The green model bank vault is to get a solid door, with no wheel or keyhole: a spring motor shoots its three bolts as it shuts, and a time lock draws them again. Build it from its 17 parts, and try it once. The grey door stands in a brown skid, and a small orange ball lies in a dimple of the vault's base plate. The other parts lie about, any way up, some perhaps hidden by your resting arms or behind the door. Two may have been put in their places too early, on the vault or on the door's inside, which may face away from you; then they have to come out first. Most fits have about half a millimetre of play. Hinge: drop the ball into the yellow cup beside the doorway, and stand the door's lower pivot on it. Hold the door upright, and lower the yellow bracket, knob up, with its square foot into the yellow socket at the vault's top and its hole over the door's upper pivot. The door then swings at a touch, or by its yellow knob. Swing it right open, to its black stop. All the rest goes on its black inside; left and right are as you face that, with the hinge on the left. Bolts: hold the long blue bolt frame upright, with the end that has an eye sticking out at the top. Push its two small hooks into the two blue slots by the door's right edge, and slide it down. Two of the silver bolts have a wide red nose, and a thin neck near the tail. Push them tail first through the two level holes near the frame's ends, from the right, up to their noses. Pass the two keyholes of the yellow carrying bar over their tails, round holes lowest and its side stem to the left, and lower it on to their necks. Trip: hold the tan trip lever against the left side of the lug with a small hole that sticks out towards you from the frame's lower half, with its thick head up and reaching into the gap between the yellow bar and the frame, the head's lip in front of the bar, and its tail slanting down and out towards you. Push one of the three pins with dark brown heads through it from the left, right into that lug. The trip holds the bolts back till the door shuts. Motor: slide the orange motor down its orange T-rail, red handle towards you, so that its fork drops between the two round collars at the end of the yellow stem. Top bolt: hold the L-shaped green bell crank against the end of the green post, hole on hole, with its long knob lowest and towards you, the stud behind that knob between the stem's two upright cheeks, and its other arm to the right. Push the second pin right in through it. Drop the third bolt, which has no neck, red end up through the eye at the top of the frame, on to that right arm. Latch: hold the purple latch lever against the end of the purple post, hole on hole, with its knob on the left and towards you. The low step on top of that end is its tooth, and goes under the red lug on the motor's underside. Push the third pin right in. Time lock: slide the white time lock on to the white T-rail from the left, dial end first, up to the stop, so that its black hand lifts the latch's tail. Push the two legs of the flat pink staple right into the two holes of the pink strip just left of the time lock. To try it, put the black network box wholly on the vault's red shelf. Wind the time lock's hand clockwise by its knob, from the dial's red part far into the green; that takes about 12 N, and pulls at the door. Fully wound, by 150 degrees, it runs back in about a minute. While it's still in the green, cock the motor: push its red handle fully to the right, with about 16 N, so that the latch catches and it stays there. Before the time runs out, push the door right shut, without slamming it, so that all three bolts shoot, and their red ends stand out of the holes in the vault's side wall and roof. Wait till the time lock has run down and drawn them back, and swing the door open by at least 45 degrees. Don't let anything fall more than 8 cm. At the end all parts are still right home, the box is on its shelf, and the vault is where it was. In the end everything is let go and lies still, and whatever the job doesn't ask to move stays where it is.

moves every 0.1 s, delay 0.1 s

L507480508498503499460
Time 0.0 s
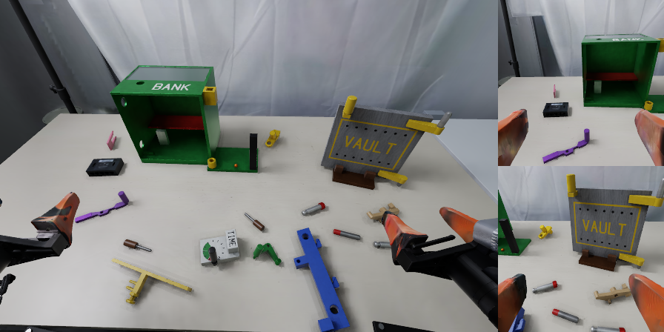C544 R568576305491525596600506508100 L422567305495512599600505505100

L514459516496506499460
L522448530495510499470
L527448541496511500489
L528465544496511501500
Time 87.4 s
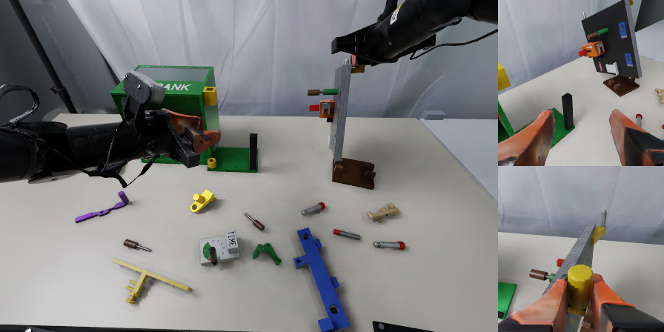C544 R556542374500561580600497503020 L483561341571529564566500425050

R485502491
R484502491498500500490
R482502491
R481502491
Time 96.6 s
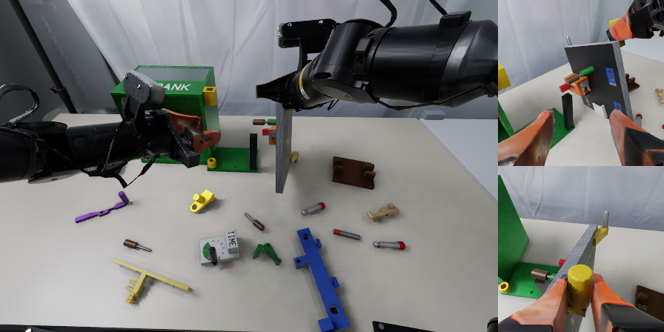C544 R524555359496557582600498507020 L483561341571529564566500425050

R505520479498503501490
R506521480498503501490
R507522482497503501490
R507520487496504501490
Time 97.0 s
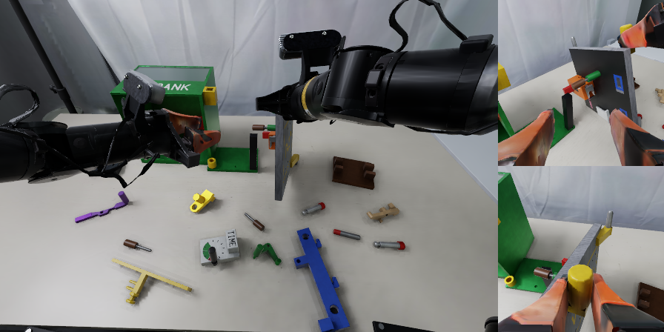C544 R523556353493553584600499509020 L483561341571529564566500425050

R508520489496505501490
R508521489495505501490
R508522488495505500490
R508523488495505500490
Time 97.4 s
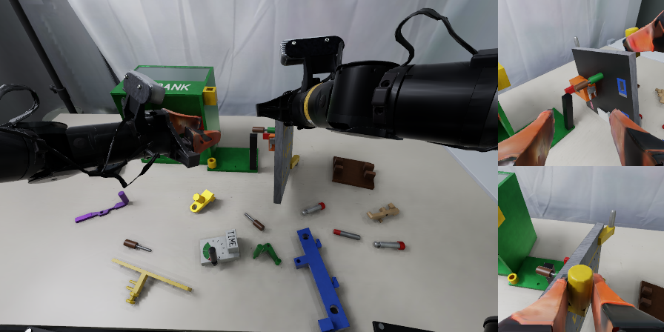C544 R523557351492552585600500510020 L483561341571529564566500425050

R509524488495505500490
R510524489495506500490
R510523492495506500490
R510522493494506500490
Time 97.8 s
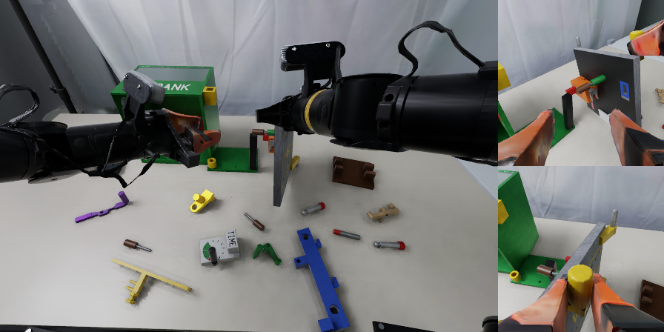C544 R523557349491551586599499511020 L483561341571529564566500425050

R510521494494506500490
R510521495494506500490
R510521495494506500490
R510521495494506500490
R510521495494506500490
R510521495494506499490
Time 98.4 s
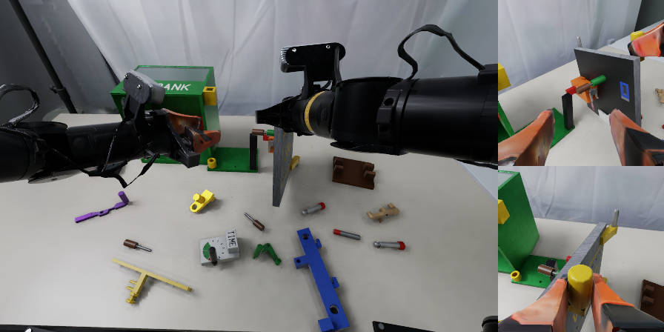C544 R523557349491551586599500511020 L483561341571529564566500425050

R510520495494506499490
R510520496494506499490
R509519496494505499490
R509519496494505499490
R509519496494505499490
R509519496494505499490
R509519496494505499490
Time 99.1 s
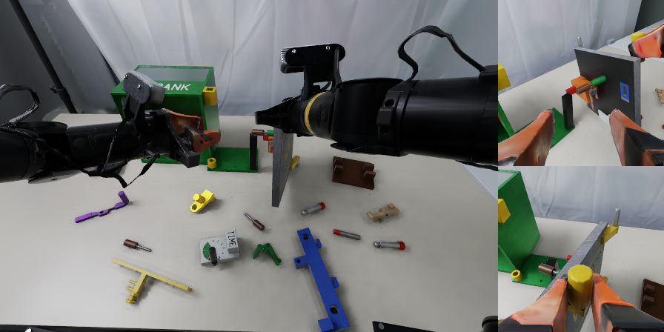C544 R522558348490551586599500511020 L483561341571529564566500425050

R508517496495505499490
R509517497495505499490
R509517497495505499490
R509517497495505499490
R509517497495505499490
R509516497495505499490
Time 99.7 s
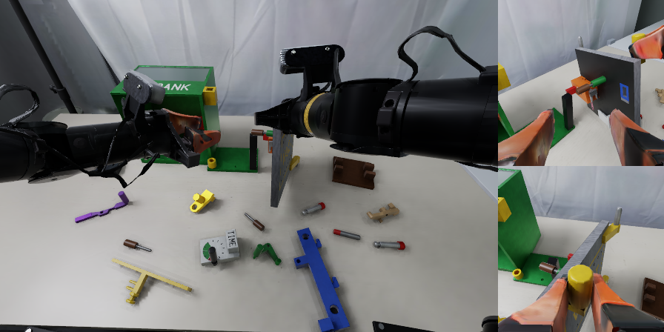C544 R522558348490551585599501511020 L483561341571529564566500425050

R509515498496505499490
R508514499496504499490
R508514499497504498490
R508514499497503498490
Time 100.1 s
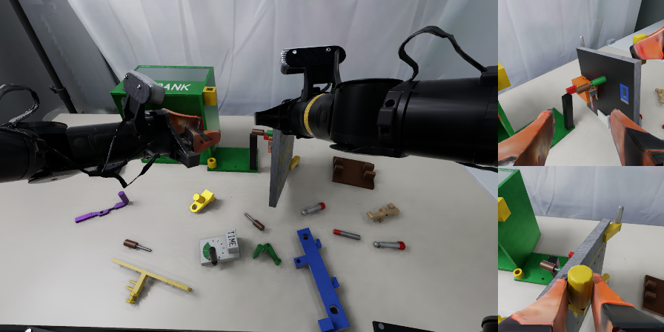C544 R522558347490552585599502510020 L483561341571529564566500425050

R508514500497503498490
R508514500497503497490
R508513500497503497490
R508513500497503497490
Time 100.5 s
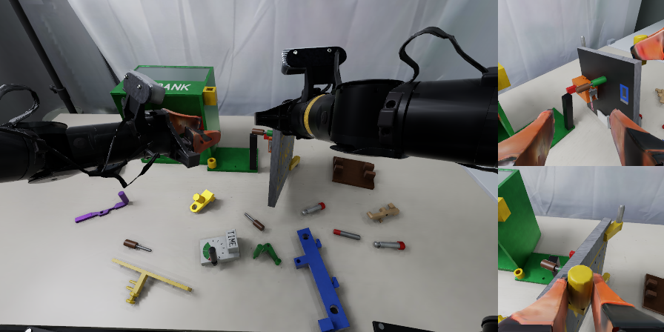C544 R522558347490552585599503510020 L483561341571529564566500425050

R508514500497503497490
R508513500497503497490
R508513500497503497490
R508515498497503497490
R509515497497503497490
R510517492497502497490
R510519489497502497490
R511522485498502497490
R511523483498503498490
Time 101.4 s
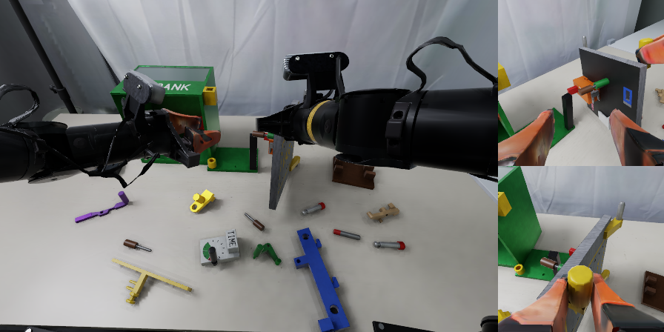C544 R523560344489552585599503511020 L483561341571529564566500425050

R511522483498503498490
R511520485498503498490
R511518488498503498490
R510516491498503498490
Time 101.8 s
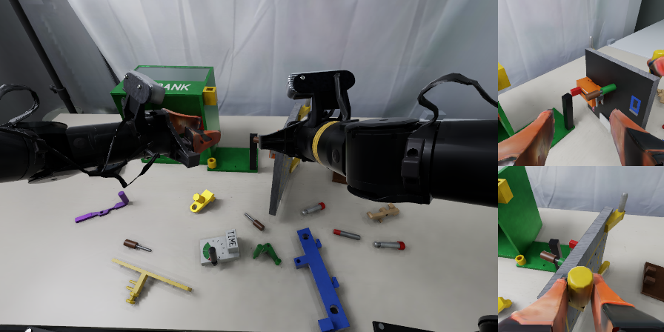C544 R524563338489552585599503511020 L483561341571529564566500425050

R509515493498502498490
R509514493499502498490
R508512494499502498490
R507510495499502498490
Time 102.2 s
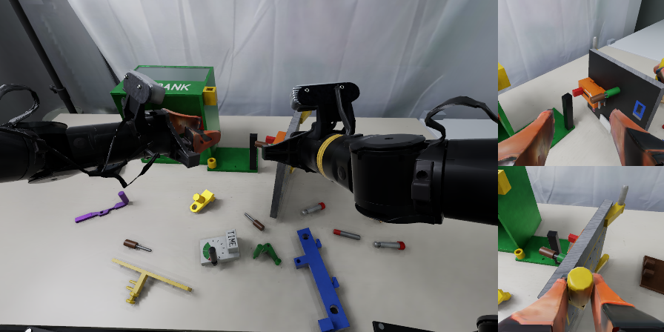C544 R525566335489553584599503511020 L483561341571529564566500425050

R506509496
R505507498
R505506500
R505504501
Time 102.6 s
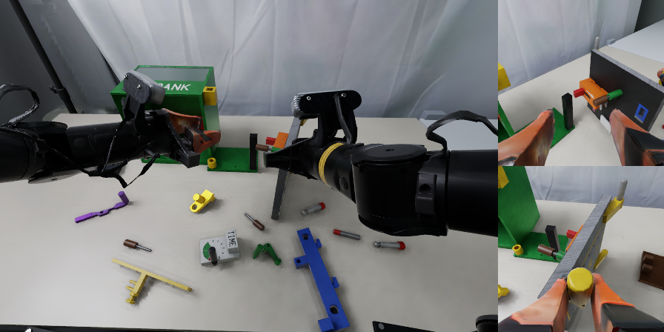C544 R526567334490553584599503510020 L483561341571529564566500425050

R504504501
R504503501
R504503501
R504503501
R504503501
R504503501
R503503501
R502502501
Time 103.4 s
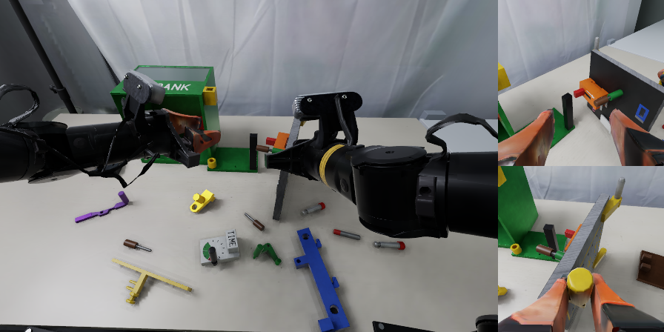C544 R526568334491553584600502510020 L483561341571529564566500425050

R501502501
R501502501
R501501501
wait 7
L511485487504501495500
L522470474508501490500
L526470466508501488500
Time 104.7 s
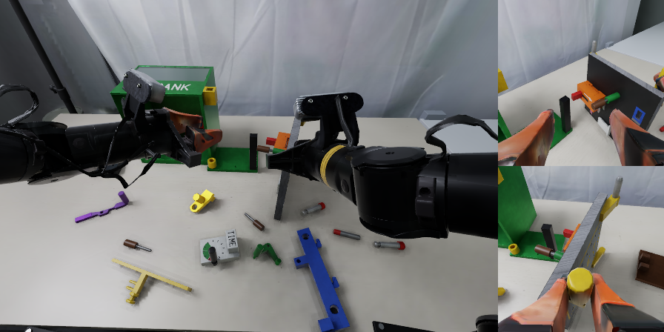C544 R527568334491553584600502509020 L486556338574523564565500424050

L522477465505499489500
L514489475502498492500
L512509480496497497500
L512525482492496500500
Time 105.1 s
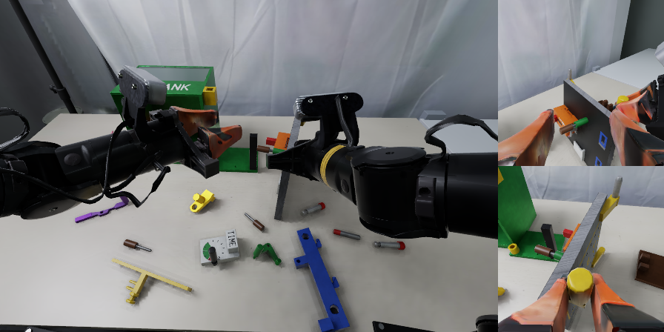C544 R527568334491553584600501509020 L494550328576512564565495424050

L509526486492497502500
L506531485492497504500
L506536483491497506500
L506539482490497507500
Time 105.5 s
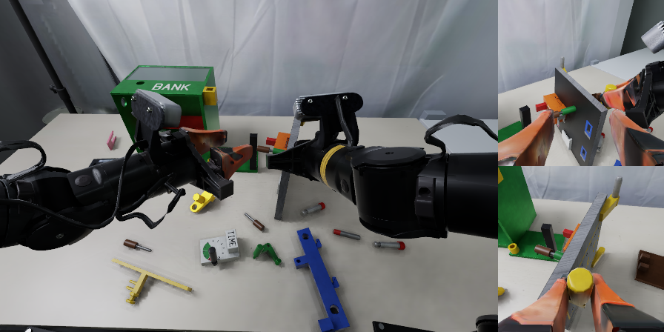C544 R527568334492553584600501509020 L498558321574518565567490426050

L514536485491496505500
L524531487492496502500
L532525491495493500500
L536517496498489498500
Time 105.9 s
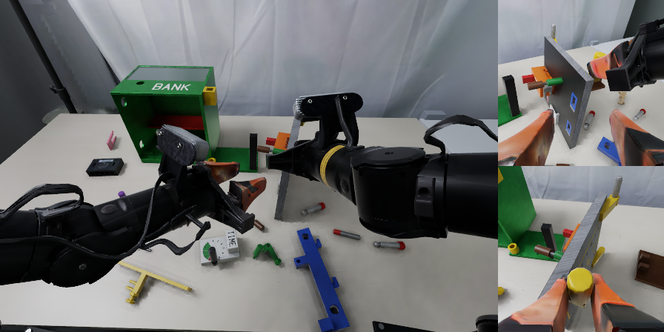C544 R527568334492553584600501509020 L505569315571529564570484430050

L532519496501485500500
L526524494502483503500
L516532490503481507500
L510536488504480511500
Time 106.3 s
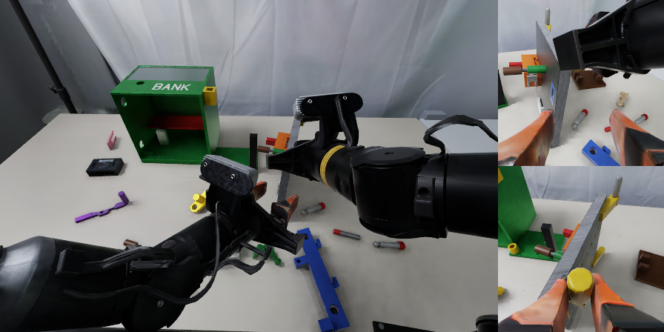C544 R527568334492554584600501509020 L515575312562529573578484440050

L503525492504486509500
L499523509503487508500
L498524523503487506500
L499527528503487506500
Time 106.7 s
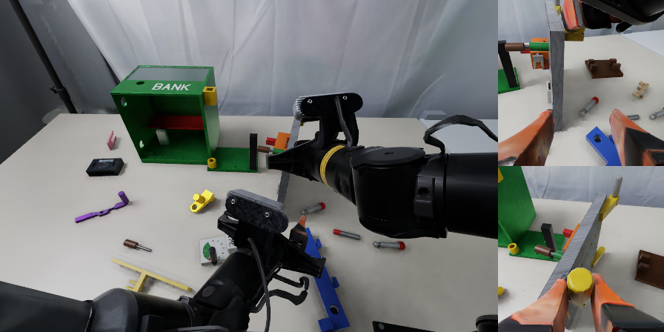C544 R527568334492554584600501509020 L518586311545533583589493455050

L498519521502490505500
L497516519502492504500
L496514518502493504500
L496514518502494504500
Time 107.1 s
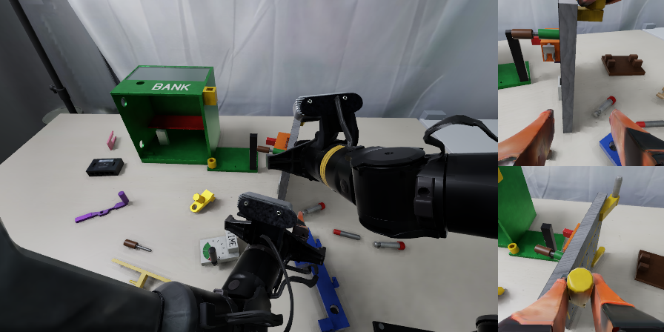C544 R527568334492554584600501509020 L519592317536534587593497463050

L496513516502495504500
L496510513502495503500
L496508511502496503500
L496507511502496503500
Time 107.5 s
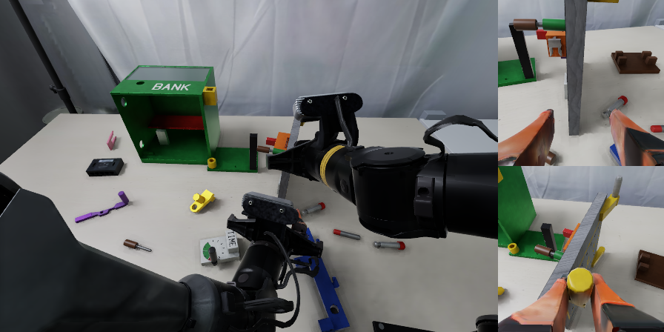C544 R527568334492554584600501509020 L518596321531535588595498467050

L496507511502496503500
L496507510502496502500
L495507510502497502500
L496504508502498502500
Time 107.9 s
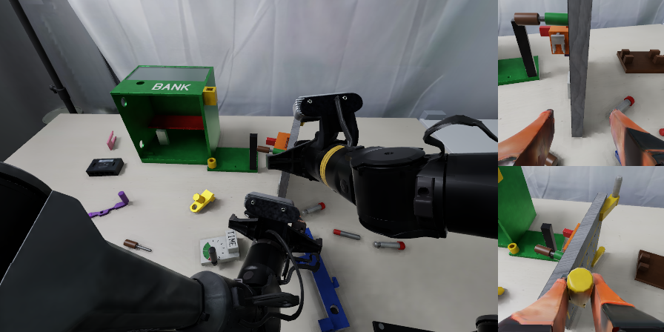C544 R527568334492554584600501509020 L518598323528535589595500470050

L496502506502498502500
L497501504
L497500504
L497501503
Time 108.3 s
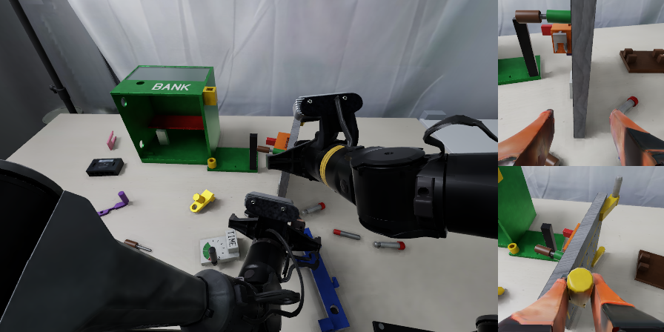C544 R527568334492554584600501509020 L518599323527535590596500471050

L497501503
L497501503
L497501503
L497501503
L497500503
L498500502
hold
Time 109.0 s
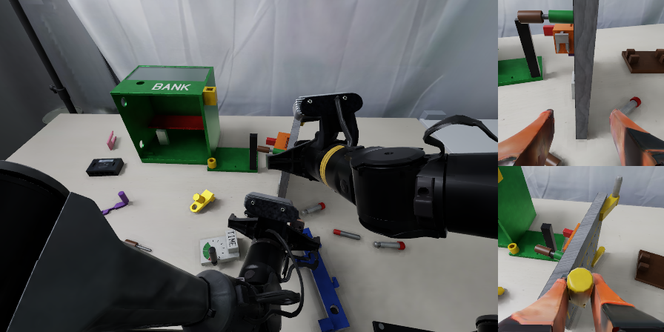C544 R527568334492554584600501509020 L518599324526534590596501472050

hold
hold
L500501504501500500484
L501502507501500500484
L504504512501500500492
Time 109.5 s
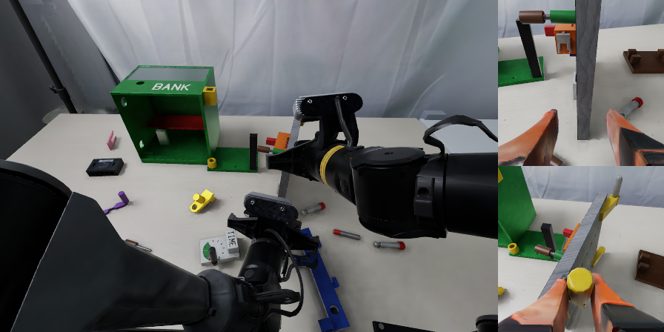C544 R527568334492554584600501509020 L517599325526534590596502472039

L507504515
L508504514
L506503509
L506504506
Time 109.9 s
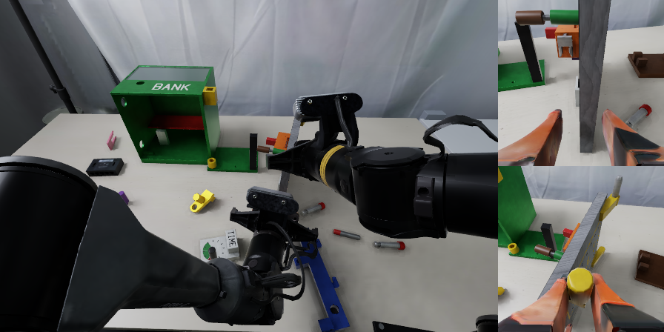C544 R527568334492554584600501509020 L518600330524533591596503474035

L506505506
L507505506
L507505506
L507505505499502499500
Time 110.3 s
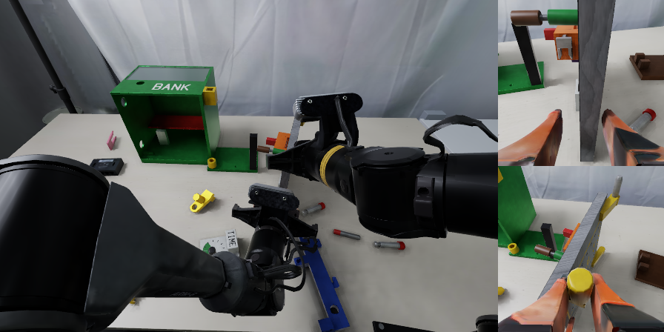C544 R527568334492554584600501509020 L519601332524532592596503474035

L506505505
L505504503
L504503501
L504503499
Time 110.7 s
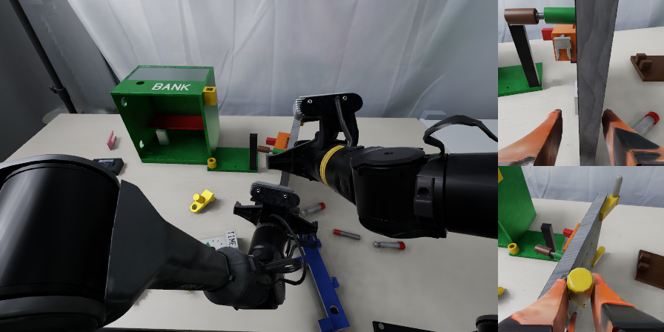C544 R527568334492554584600501509020 L519602334524532592596503473035

L504503499
L504502499
L504502499
L504502498
L504502498
L504502498
L504502498
L504502498
L504502499
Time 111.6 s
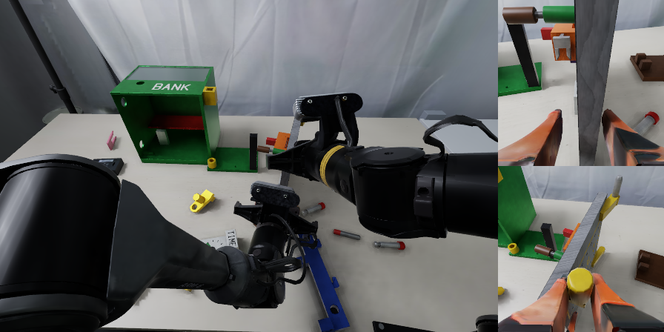C544 R527568334492554584600501509020 L520602334525532591596503473035

L503501499
hold
hold
L500500500500500500465
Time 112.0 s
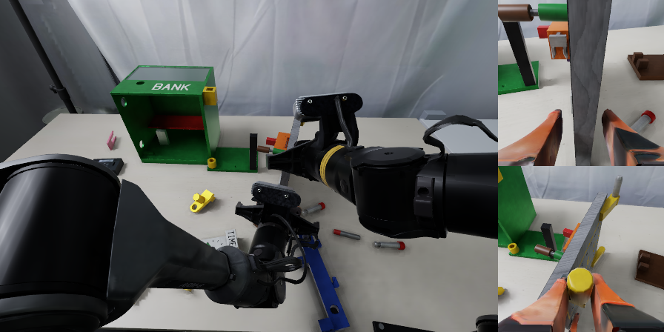C544 R527568334492554584600501509020 L520602334526533591596502472035

L500500500500500500465
L500500500500500500481
L500500500500500500485
L500500500500500500485
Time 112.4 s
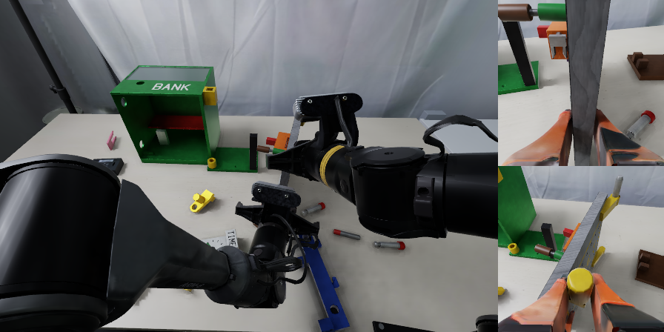C544 R527568334492554584600502509020 L520602334526533591596502472016

L500500500500500500485
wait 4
R500500500500500500514
R500500500500500500511
R500500500500500500509
hold
hold
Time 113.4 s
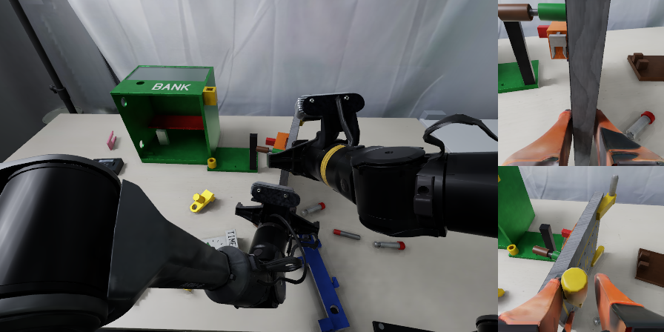C544 R527568334492554584600503508030 L520602334526533591596501473016

hold
R498500500501499498512
R498500500500499499512
R499500500500499499506
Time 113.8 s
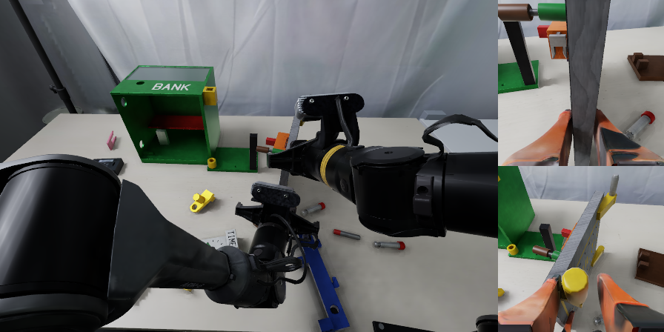C544 R527569334492554584600503507038 L520602334526533591596501472016

hold
R498499499
R498499499
R498499500501499500505
R499499500501499500505
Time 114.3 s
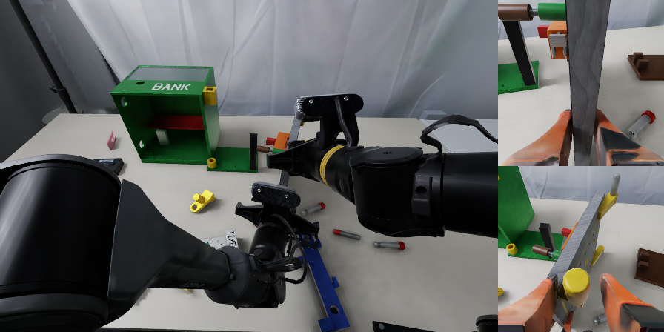C544 R527569334492554584600502508043 L520602334526533591596502472016

R498499499
hold
hold
hold
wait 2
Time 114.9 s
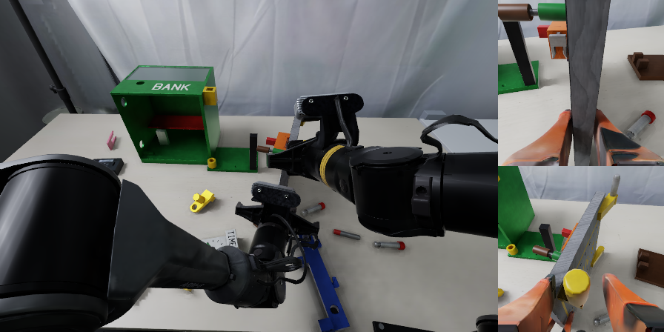C544 R527569334492554584600502508046 L520602334526533591596502472016

hold
hold
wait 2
R502486501499501500500
R502472503498502500500
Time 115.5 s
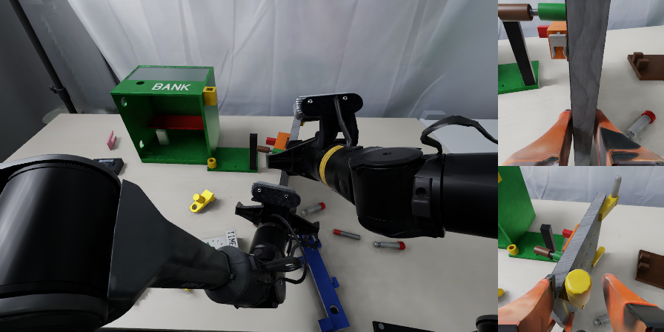C544 R527568334492554584600502508046 L520602334526533591596502472016

R501476511494506500540
R501486517490511502540
R502498522487514502540
R501506523485515501521
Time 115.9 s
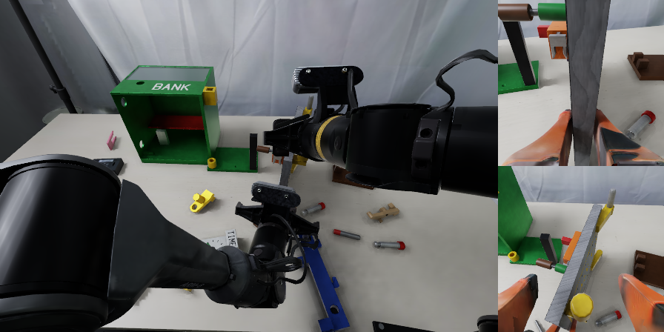C544 R526562338499560580600504499091 L520602334526533591596502472016

R501505515490510501508
R501504513491509501500
R500503514491509501500
R500502515491509501500
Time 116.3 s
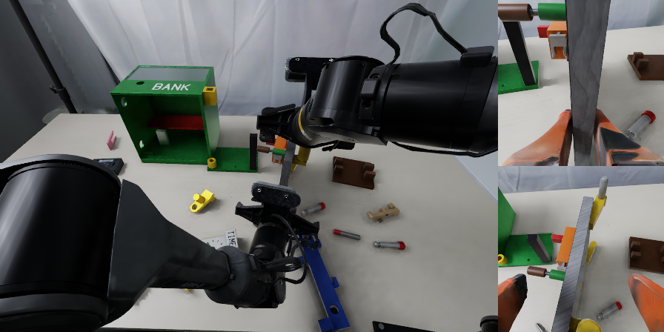C544 R526564343508569572599503486099 L520602334526533591596502472016

R500502510494507501500
R501502508495506501500
R501501509495505501500
R500501510494505501500
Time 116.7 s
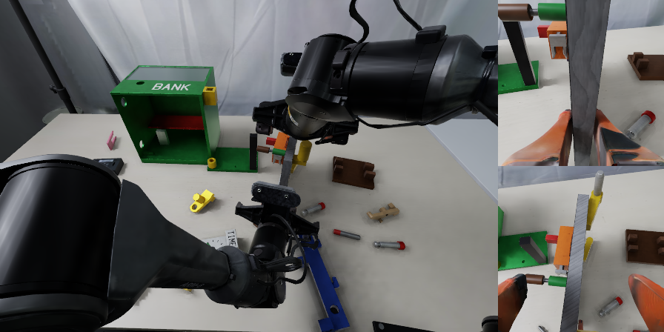C544 R526565346512574566598502479099 L520602334526533591596502472016

R500501510494506501500
R500501510494506501500
R500500508496505501500
R500500505497502501500
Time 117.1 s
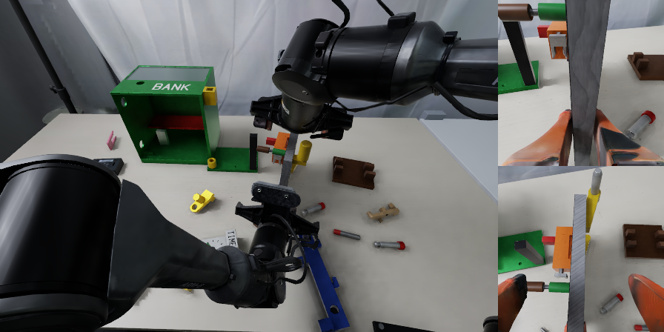C544 R526566349516578561596501473099 L520602334526533591596502472016

R500499503
R500499502
R501498502
R500498503
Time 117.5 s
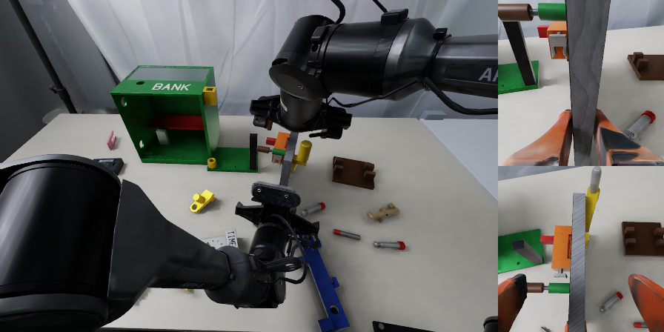C544 R526566349517578560596501473099 L520602334526533591596502472016

R500498503
R500498503
R500498503
R500498503
R500499502
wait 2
R502506507500501501460
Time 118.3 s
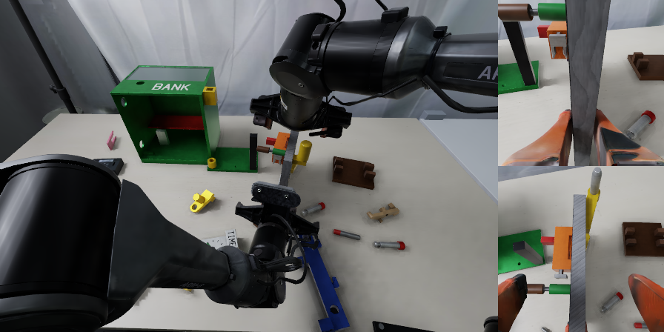C544 R525566349516578560596501473099 L520602334526533591596502472016

R503513513500501501460
R502512511501501501460
R500513512501500501466
R501513511501500501479
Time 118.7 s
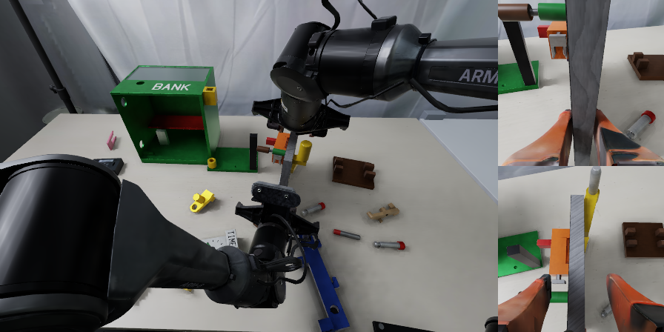C544 R526570352517579559596501471040 L520602334526533591596502472016

R502513512501500501492
R502510509
R501508507
R501508507
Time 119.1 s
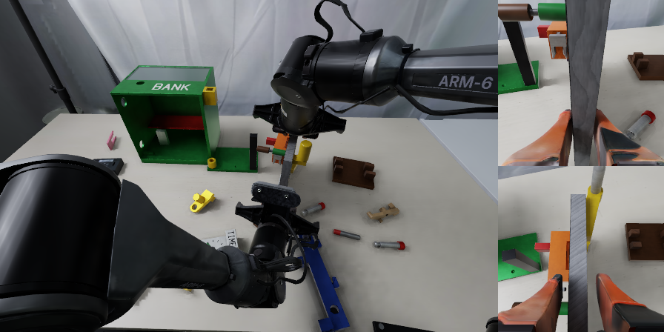C544 R527573355517579559596501471033 L520602334526533591596502472016

R501508507
R501508507
R501508507
R501508507
